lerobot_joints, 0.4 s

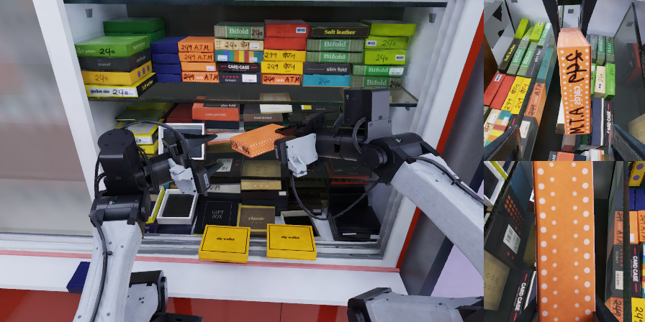R joints 28 48 64 -30 -25 -97, 215 -32 386, 57 79 -23, 12 19 97, 28. L joints 12 21 36 -1 66 66, 159 107 375, 57 -82 11, -9 -19 -98, 59. Camera -383 -9 664, 87 9 -49, 11 -99 0
{"right_j1.pos": 28.4, "right_j2.pos": 48.4, "right_j3.pos": 63.9, "right_j4.pos": -30.1, "right_j5.pos": -25.2, "right_j6.pos": -97.3, "right_grip.pos": 29, "left_j1.pos": 11.8, "left_j2.pos": 21.0, "left_j3.pos": 36.3, "left_j4.pos": -0.6, "left_j5.pos": 66.2, "left_j6.pos": 66.0, "left_grip.pos": 60}

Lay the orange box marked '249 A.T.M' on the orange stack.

{"right_j1.pos": 29.8, "right_j2.pos": 49.3, "right_j3.pos": 65.7, "right_j4.pos": -30.4, "right_j5.pos": -25.1, "right_j6.pos": -98.0, "right_grip.pos": 0, "left_j1.pos": 11.8, "left_j2.pos": 21.0, "left_j3.pos": 36.3, "left_j4.pos": -0.7, "left_j5.pos": 66.2, "left_j6.pos": 66.1, "left_grip.pos": 61}
